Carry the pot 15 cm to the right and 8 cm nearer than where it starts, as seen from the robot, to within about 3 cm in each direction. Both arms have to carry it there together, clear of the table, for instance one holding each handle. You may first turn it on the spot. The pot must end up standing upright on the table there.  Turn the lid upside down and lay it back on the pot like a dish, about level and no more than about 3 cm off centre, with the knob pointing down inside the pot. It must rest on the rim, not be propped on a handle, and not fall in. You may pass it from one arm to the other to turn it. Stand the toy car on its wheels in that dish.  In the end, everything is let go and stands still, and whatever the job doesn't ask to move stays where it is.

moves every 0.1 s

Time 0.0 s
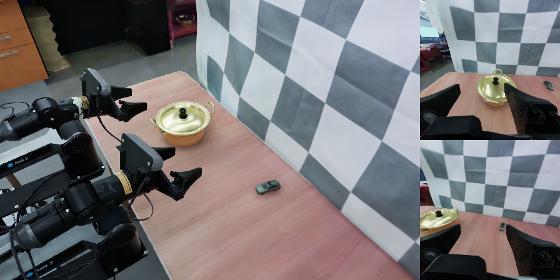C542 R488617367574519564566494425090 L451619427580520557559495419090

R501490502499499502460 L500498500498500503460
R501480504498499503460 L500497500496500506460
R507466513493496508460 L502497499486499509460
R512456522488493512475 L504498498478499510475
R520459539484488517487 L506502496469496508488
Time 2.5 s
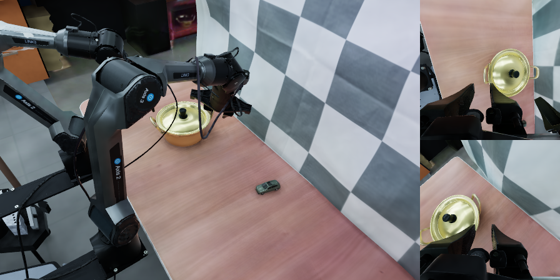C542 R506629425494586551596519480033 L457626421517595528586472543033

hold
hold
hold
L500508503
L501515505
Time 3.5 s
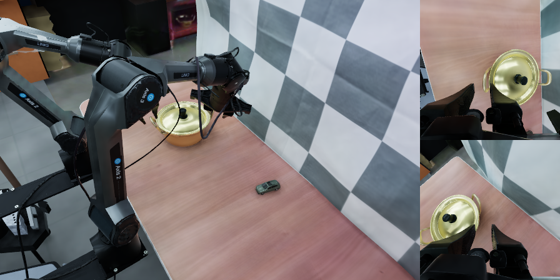C542 R506629425494586551596519480033 L458634424514595527587475543033

L500511504
L499511503
L499512503
L500512503
L500512504
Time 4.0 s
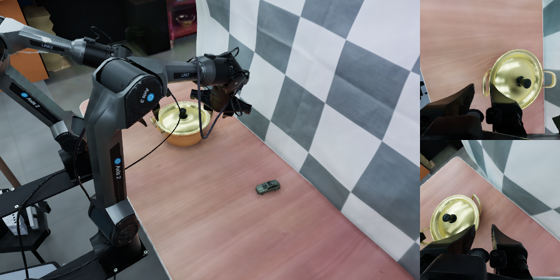C542 R506629425494586551596519480033 L458638425514595527587475543033

L500510503
L499507502
L498505501
L498504500
L498504500
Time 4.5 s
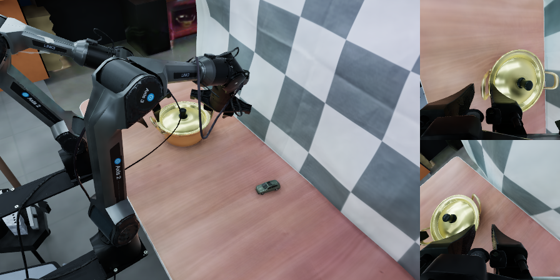C542 R506629425494586551596519480033 L459639426514595527587475543033

L498504500
L499503500
hold
hold
hold
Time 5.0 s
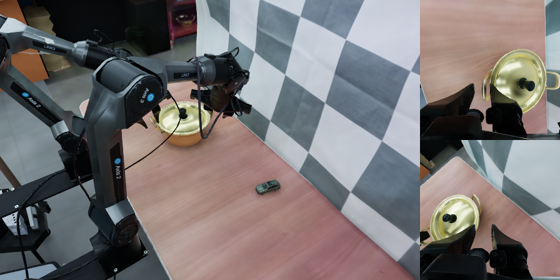C542 R506629425494586551596519480033 L458640426514595527587475542033

L500500500500501500467
L500500500500501500467
L500500500500500500481
L499500500500499500495
L499500500500499500495
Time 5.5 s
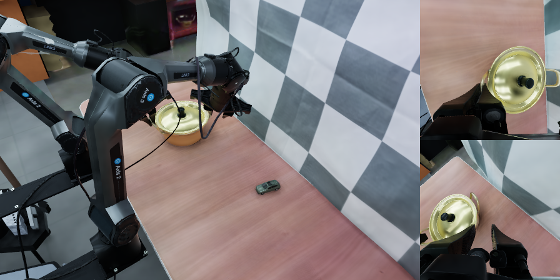C542 R506629425494586551596519480033 L458640426515595527588475541006

L499500500500500500495
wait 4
L498500502500502500495
L498500504500505500495
L497500508500511500495
L497500511500516500495
L497500515500522499495
